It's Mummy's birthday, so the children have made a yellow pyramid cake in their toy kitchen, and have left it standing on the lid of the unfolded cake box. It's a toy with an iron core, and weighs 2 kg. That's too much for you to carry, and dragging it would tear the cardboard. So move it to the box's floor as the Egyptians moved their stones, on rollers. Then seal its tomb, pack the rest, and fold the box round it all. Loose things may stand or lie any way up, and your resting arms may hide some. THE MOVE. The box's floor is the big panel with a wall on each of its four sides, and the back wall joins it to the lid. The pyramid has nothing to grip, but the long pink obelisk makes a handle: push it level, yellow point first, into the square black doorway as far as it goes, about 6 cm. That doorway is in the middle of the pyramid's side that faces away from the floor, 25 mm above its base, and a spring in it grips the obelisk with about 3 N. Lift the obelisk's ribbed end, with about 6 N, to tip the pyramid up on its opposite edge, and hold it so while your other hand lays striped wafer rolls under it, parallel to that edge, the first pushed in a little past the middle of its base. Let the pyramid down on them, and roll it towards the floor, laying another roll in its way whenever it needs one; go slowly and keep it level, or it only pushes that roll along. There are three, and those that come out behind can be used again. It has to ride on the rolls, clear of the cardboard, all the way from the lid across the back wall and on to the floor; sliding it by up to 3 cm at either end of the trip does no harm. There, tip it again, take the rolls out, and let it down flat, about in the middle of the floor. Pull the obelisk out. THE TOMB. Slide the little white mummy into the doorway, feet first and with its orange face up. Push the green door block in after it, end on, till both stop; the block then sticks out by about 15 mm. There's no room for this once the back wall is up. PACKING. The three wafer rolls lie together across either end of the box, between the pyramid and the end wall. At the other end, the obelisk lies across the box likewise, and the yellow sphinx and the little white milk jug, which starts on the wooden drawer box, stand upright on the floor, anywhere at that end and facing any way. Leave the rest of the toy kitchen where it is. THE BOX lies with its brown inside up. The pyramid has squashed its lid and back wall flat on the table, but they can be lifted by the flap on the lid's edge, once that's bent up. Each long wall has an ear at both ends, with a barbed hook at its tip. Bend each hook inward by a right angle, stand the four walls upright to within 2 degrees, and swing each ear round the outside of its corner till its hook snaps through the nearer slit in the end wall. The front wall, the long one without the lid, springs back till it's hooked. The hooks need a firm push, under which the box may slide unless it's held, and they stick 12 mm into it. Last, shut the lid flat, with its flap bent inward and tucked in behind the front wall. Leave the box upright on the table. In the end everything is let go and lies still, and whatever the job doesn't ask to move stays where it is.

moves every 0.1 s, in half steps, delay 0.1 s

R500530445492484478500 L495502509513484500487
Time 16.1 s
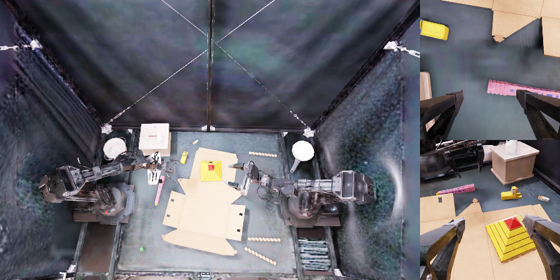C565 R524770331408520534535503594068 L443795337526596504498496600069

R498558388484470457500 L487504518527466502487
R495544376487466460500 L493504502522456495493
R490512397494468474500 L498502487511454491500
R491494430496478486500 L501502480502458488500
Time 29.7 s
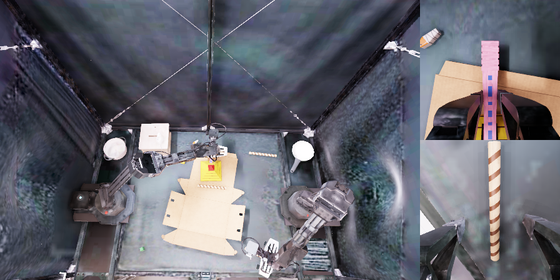C565 R567810243483598509543499590068 L509807369499593536400499499016

L499500504
L499500504
L499500504
L499500504
L499500504
L499500504
L499500504
R493516499500500503460 L502500491
R486534498499500504460 L504498477502502501490
R493524499499502502460 L505498470
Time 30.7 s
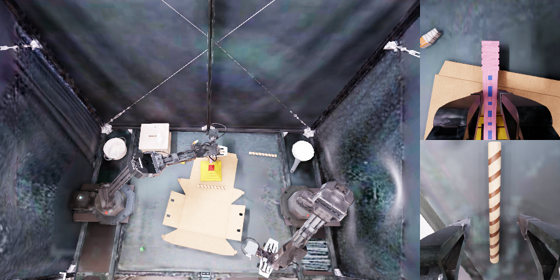C565 R566812243483598510542498591045 L509807369499593536400500498016

R503506503500504497465 L503500466
R506498502501504498477 L505500460
R503498500500502500489 L505502454
R503498500500502500490 L506500450
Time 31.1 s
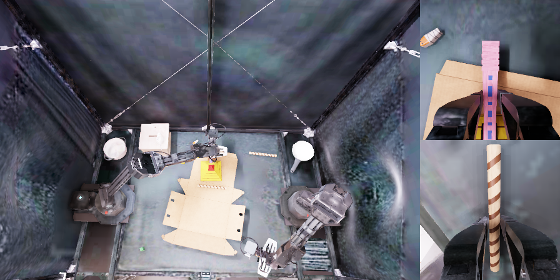C565 R566814243483598510543498590011 L509807369499593537400500497016

R503498500500502500490 L506500447497506503490
R507498501500502497490 L506502447497504503490
R510498503501504496490 L504502449497504503490
R507456514502506494490 L502502454497504503490
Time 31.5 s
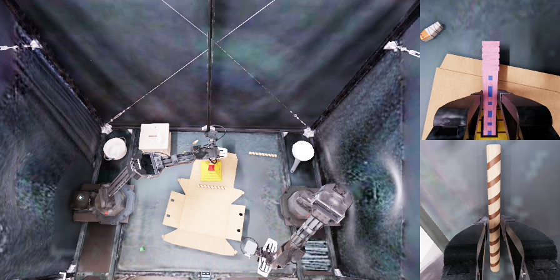C565 R566814243484598510543498590011 L509807366499593537400501496016

R503412521502504491490 L501502462
R469376537500498494490 L501502464497506503490
R439364548494494498490 L502502467497506503490
R421366556493492502490 L503500466497506503490
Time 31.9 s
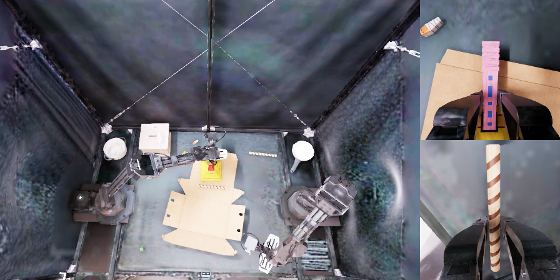C565 R566801249490599513542492590011 L509807365499593537400501496016

R417370555493492505490 L502502467497504503490
R416388550492490506490 L501502464497506503490
R415404548492488509490 L502502470497506503490
R421430543492490509490 L502500479
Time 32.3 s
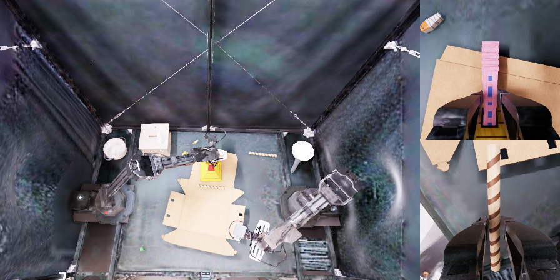C565 R553782260489599510535494593011 L509807364500593537400501496016

R426448537494492510490 L503502481
R423464545494492510490 L503500484
R415472554494490508490 L503502487
R410486560496490507490 L502500494
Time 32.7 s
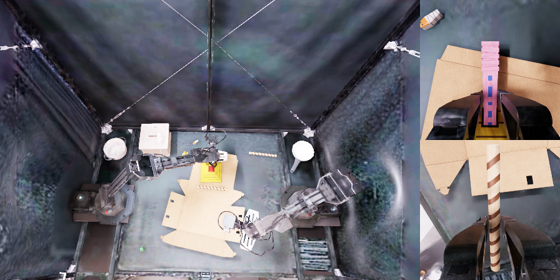C565 R542775269486599506529498596011 L509807362499593536400500498016

R410496560498490509490
R419510549498490509490
R424518543497492510490
R415546551497492510490
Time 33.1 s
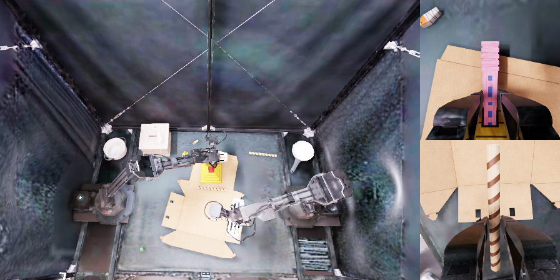C565 R529777279484599505522499597011 L509807361499593536400500498016

R402568564495490512490
R403590568498490512490
R412600564501492508490
R426596550500492506490
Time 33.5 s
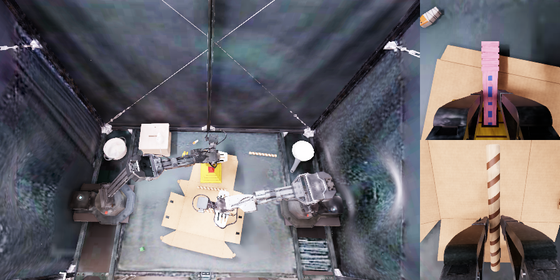C565 R516793291481598503516500599011 L509807361499593536400500498016

R434588544500492506490
R450566531502494507490
R463546519502496507490
R478524505502496504490
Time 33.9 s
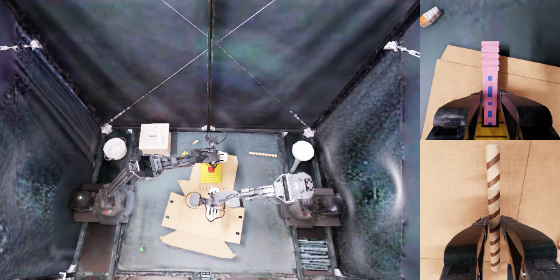C565 R509810298482598504512499599011 L509807361499593536400500498016

R488510498500498503490
R490496497
R488492495
R488492495
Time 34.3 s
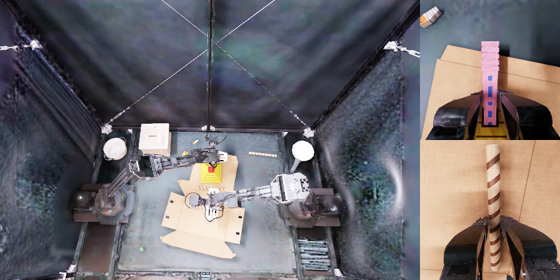C565 R508813298483598504511498599011 L509807361499593536400500498016

R488492498
R488492498
R488492498
R488492498
R491492498
R491492498
R496494499
R496496499
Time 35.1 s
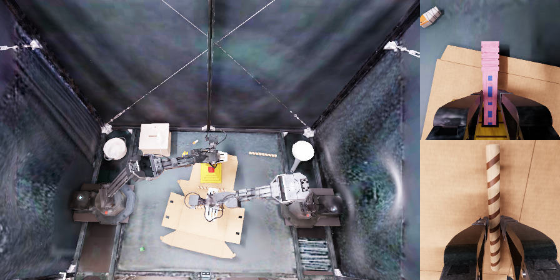C565 R507813298482598504511498599011 L509807361499593536400500498016

R498496499
R498496499
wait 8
R503488500501500498540 L500500500500500500529
R508480499500500497540 L501500498500500500529
R515456510498500499540 L500502494496498499523
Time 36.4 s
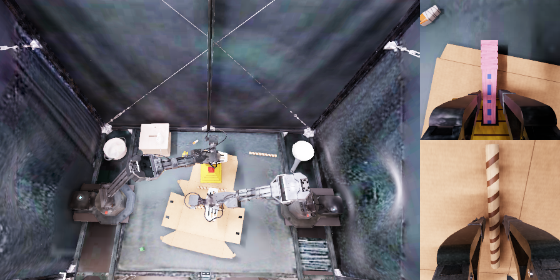C565 R508812298482598504511498599029 L509807359500593536400500499031

R520436522497502503530 L491504511494492498505
R558454562496506507516 L487506528486490498500
R597486595496508507506 L487506537477492499500
R620510609498510506500 L487508547479494500500
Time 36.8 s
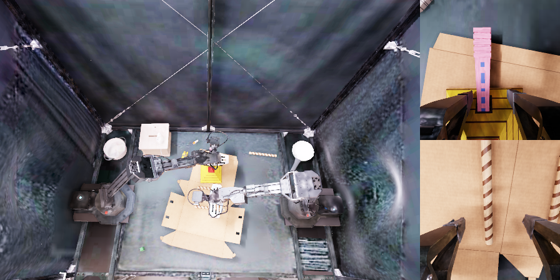C565 R513803302478598502510500600068 L511806357501595530400502500044

R626516602497510503500 L483510557483492501500
R619516582498506499500 L481510563487492502500
R611518573498506496500 L482510561487494502500
R594516559497506497500 L482508558487496502500
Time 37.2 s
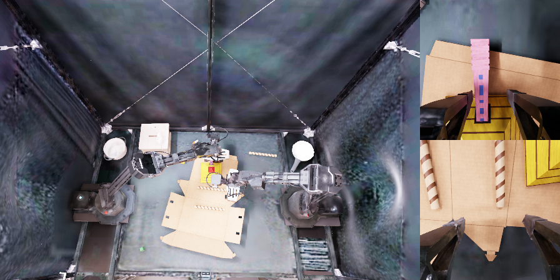C565 R531803320474597503512501599068 L511806361501598520400501500044

R584516550497506497500 L481506560487494502500
R588516556496508499500 L482506561490494502500
R602518565493508499500 L480508561490494502500
R610518575494510500500 L479506558495496503500
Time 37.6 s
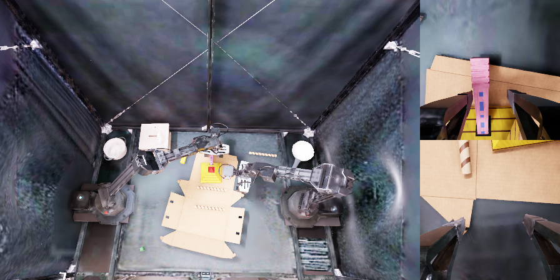C565 R545803330472596503512501599068 L511806366501599514400501501044

R611518573496508499500 L481506557500496503500
R597518559497506497500 L481506550505496504500
R585520545495504496500 L481506544506496502500
R591520548494506498500 L479506537503494503500
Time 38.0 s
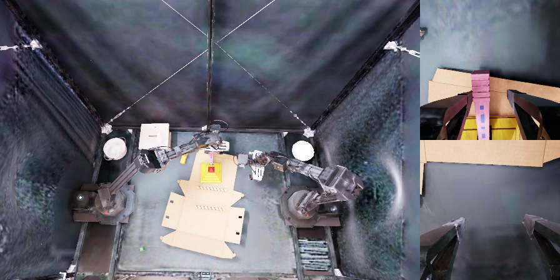C565 R560803344470595505514500599068 L511806370500599513400500502044

R601518557493506499500 L480506536502494501500
R622518572494508500500 L481506531502494501500
R634518580494506500500 L480506533502494501500
R631522574493504499500 L480508533502494501500
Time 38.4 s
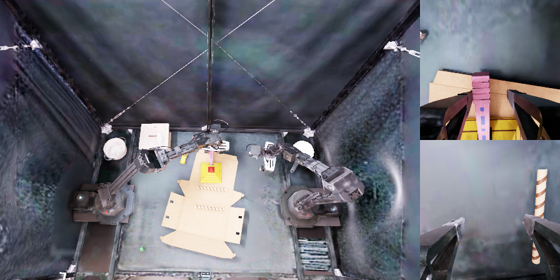C565 R577803357469595507513497599068 L511806371500599514400500502044

R621522574494502498500 L480508533502494501500
R587526561497502500500 L482506527
R560530553500504503500 L487508515
R529542519496500499500 L492506504
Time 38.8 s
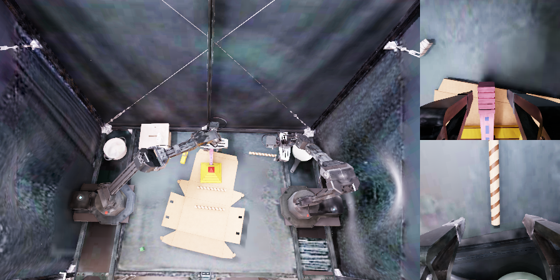C565 R596804371469595509513495599068 L510806375500599515400500499044

R511548491491496495500 L498504499
R503540481491498495500 L500504497
R500530479490498497500
R500524479490500499500
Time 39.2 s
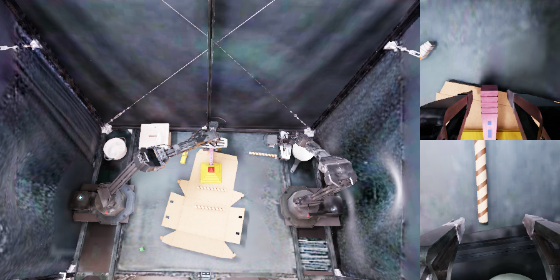C565 R598808374471595510511493599068 L509807375499599515400499499044

R502522479490500499500
R502522479490502499500
R502522479489502501500
R501516483492500501500
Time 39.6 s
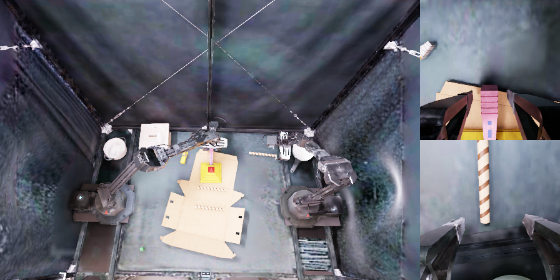C565 R598809373471595508511495599068 L509807375499599515400499499044

R501510490
R502506494
hold
hold
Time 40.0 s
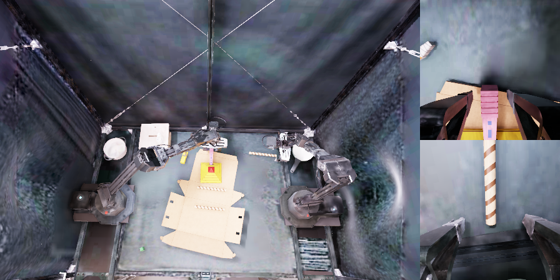C565 R598811371471595506511497599068 L509807375499599515400499499044

hold
hold
R496514499502504501460 L501502496500500500460
R490530499503506503460 L501504493500502500460
R495522496500502500460 L501504493500502500470
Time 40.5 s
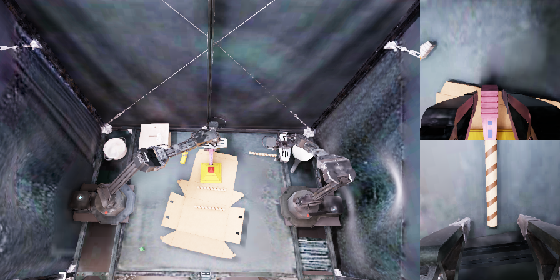C565 R598812371470595506512497599045 L509807375499599515400499499026

R504506493497496497465 L501502496500500500481
R502498494498494499477 L500502494500500500481
R501498496498496499489 L500502494500500500481
R500496500501498498489 L501500493
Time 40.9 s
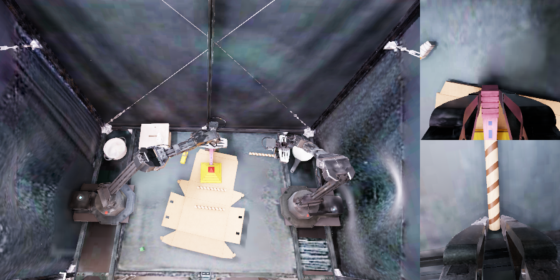C565 R598814370471595505512498599011 L509807375499599515400499499021

R499496502501498498489 L501500496
R503498497500496497490 L500490494
R506500492498494496490 L501478496504500501490
R496468489498494496490 L502470494
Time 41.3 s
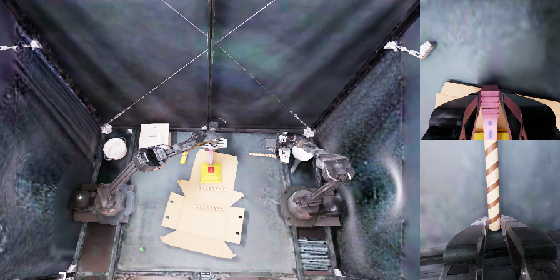C565 R599814370471596505511498599011 L509807375499599516400499499021

R484436484 L501464496506500500490
R457444482504498501490 L502460494506502500490
R436468485507500504490 L504456493507502498490
R427490478507498504490 L504450493508502496490
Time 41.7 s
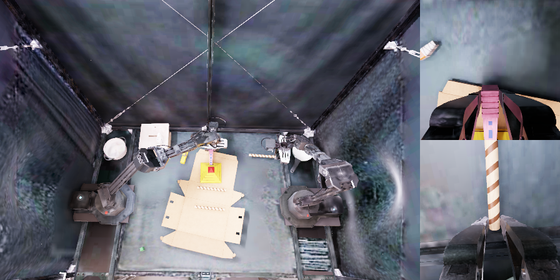C565 R595807366472596503509499600011 L508806375497598518400498498021

R429500463 L505444491508502496490
R438500465 L511440491510504495490
R446500468502498501490 L511436491511504493490
R446498465503496500490 L510434488511504493490
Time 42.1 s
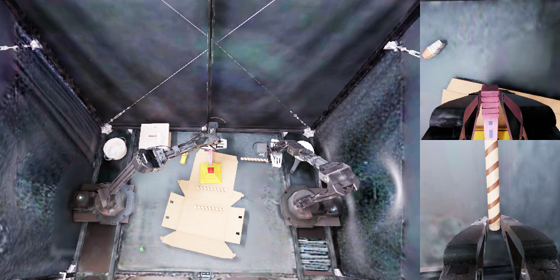C565 R584808360471596505508498600011 L507805374496598521400496497021

R440498460 L512432489511504493490
R436500459503494500490 L513434488511504493490
R436500459503494500490 L513434488511504493490
R428502458503498503490 L513434485509504492490
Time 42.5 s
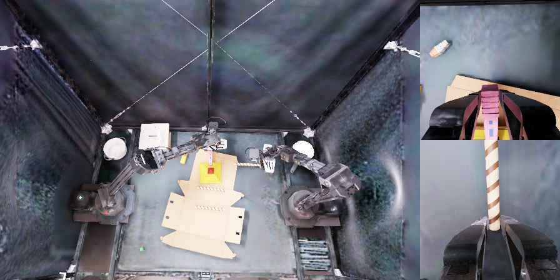C565 R574808353472596504506497600011 L507801373495597525400496497021

R420504456502502507490 L513434482509504492490
R452514470499500504490 L514440480508504494490
R491522489497500500490 L514446480506504492490
R509518502 L513452482505506494490
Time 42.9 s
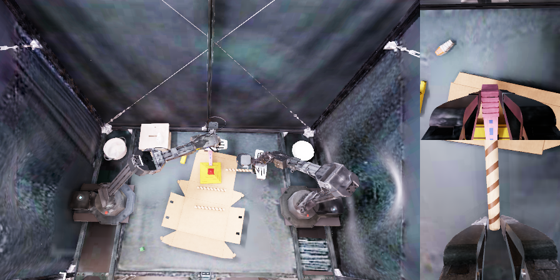C565 R564809346470595504505497600011 L507798372495596528400496497021

R506508505 L514454483504506493490
R502504504 L514458483504504493490
R500502503 L514458486504504493490
L514460486502504494490
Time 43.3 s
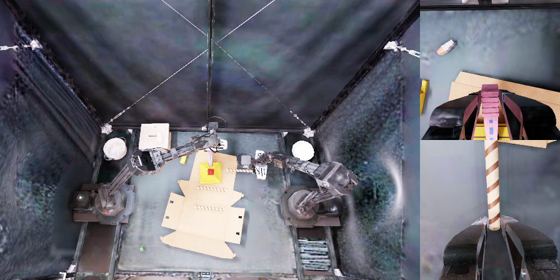C565 R565811347471595503506498600011 L507797372496596529400496497021

L514460486502506494490
L515464489502504494490
L512472492502504494490
L511484496
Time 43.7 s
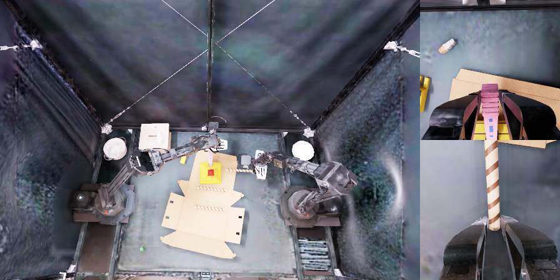C565 R565811347470595504506498600011 L508794370497595530400497498021

L508492499
L504498501
hold
L502502504
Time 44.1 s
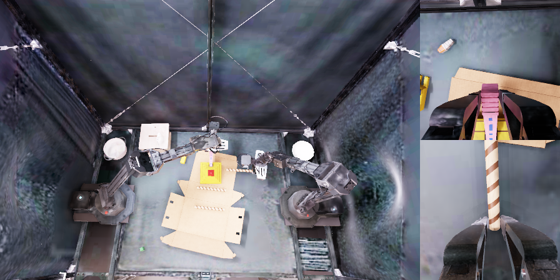C565 R565811347470595504506498600011 L509792370499595530400499500021

L502502504
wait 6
R481498523529478488490
R464498543556460477490
R455492535551460483490
R431490510523484498490
R418494491499510510490
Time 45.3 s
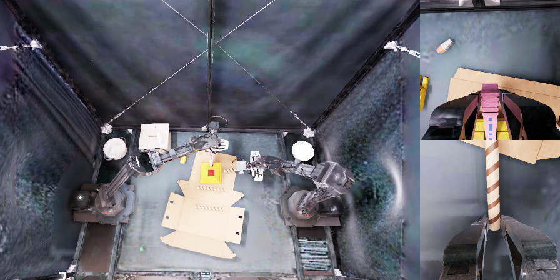C565 R561812351478595521492477597011 L509792370499595530400499500021

R404494490497514510490
R400492494501506508490
R403492500506502505490
R405492504509500505490
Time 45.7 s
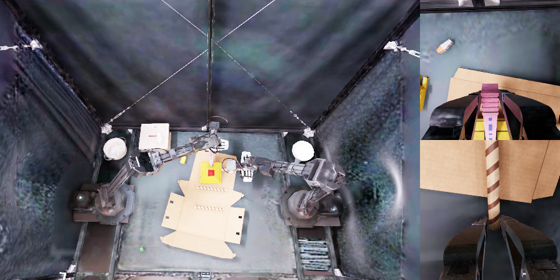C565 R548812350477595521500478598011 L509792370499595530400499500021

R407492495505502507490
R408492488501504508490
R424494472492510509490
R436494459485512511490
